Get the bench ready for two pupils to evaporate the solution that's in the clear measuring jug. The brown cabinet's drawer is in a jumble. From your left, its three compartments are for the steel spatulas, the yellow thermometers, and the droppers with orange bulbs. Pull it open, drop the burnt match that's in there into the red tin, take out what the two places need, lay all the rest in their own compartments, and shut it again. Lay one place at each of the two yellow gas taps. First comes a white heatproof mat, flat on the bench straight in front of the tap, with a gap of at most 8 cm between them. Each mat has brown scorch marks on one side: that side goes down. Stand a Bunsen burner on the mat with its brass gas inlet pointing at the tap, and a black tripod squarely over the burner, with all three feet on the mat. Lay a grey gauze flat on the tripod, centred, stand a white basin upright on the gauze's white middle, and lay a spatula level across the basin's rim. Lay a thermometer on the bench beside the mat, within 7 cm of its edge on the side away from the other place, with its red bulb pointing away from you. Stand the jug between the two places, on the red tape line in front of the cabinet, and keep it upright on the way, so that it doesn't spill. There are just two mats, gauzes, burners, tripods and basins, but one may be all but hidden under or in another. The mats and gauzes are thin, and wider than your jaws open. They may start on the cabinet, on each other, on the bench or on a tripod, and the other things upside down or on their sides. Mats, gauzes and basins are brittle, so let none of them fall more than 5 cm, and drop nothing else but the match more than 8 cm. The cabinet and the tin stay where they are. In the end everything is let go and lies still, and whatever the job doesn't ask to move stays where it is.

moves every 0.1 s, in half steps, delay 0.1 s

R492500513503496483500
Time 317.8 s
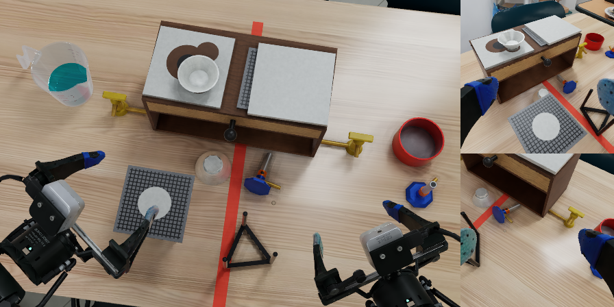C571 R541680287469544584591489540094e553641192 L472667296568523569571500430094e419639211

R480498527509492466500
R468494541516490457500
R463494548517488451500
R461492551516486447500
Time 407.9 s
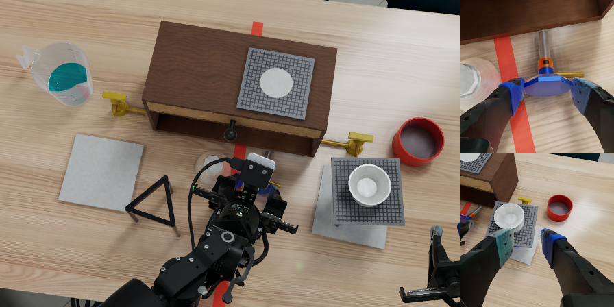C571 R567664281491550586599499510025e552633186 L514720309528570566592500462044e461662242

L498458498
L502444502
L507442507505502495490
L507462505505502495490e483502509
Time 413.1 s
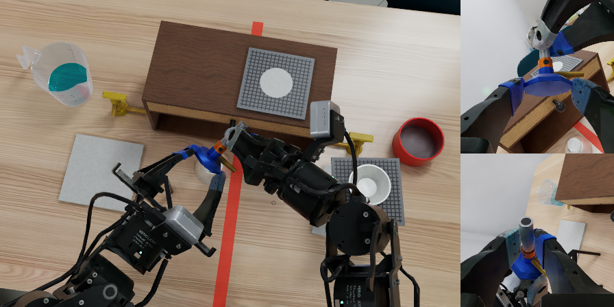C571 R501664311430528566548587514011e541660224 L496667303562500578568550446044e420651235

L502500500500500500523
L500502500500500500519
hold
hold
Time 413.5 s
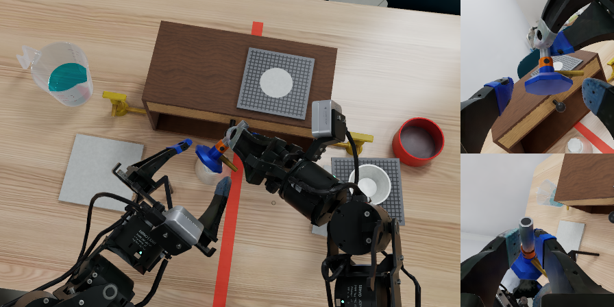C571 R502664311430528566548586514011e541660224 L496667303562500578568550446065e419650234

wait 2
L478500473
L458500448
L454500440
L460494448
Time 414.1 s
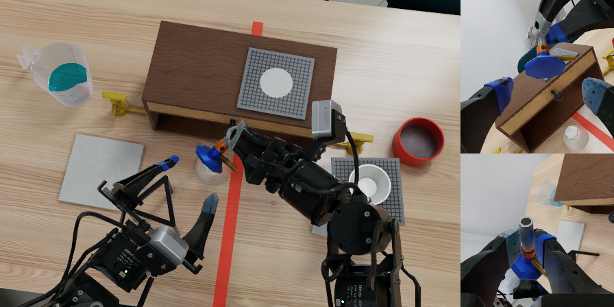C571 R502664311430528566548586514011e541660224 L490668295562500578567551446065e416646230

L477494471e491478465
L495496491e504494473
L500492502
L502494500
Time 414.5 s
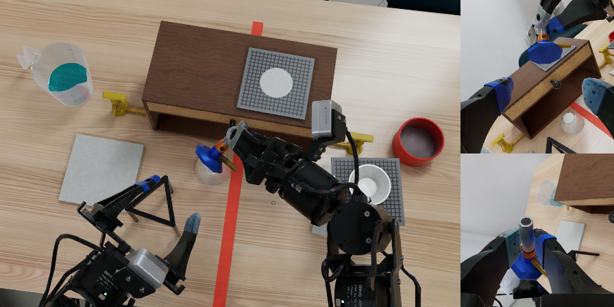C571 R502664311430528566548586514011e541660224 L487668291562501579568550446065e413642226

L502494500
L502496498
hold
hold
hold
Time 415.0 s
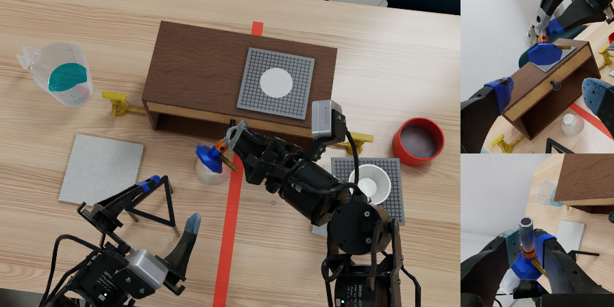C571 R502664311430528566548586514011e541660222 L487668291562500578568550446065e413642226

hold
R499532478509494493490
R498564458518488487490
R496602436523480480490
R495612428531476475490
R496602432532476471490
